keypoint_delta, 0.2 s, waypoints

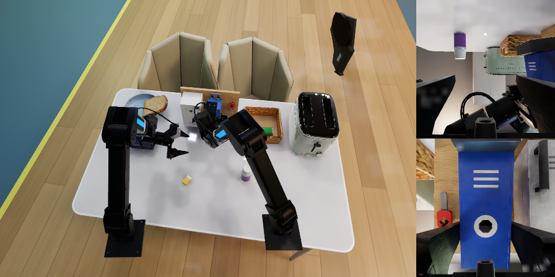R 2 913 711, 13 42 90, -99 -1 14, 62. L -123 951 573, 91 41 0, 0 -1 100, 83. Camera 1101, -2 84 53, 100 3 0

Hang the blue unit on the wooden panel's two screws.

R503511503457503505538504493 L500500500500500505500500496
